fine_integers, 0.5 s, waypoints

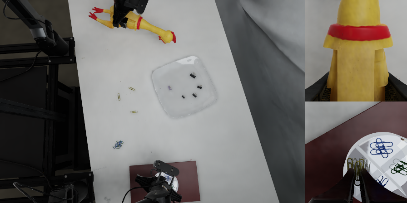R 303 -329 46, 1 1 -100, 80 -59 0, 7. L 315 313 126, 0 0 -100, -52 -86 0, 54. Camera 319 -160 757, 4 19 -98, 98 -21 0
30254,-32934,4618,-28004,-14138,-169,685,31457,31331,12552,-30269,8403,39,5429

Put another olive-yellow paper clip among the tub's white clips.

30344,-33419,4809,-28015,-14265,-144,0,31457,31329,12549,-30280,8395,51,5044
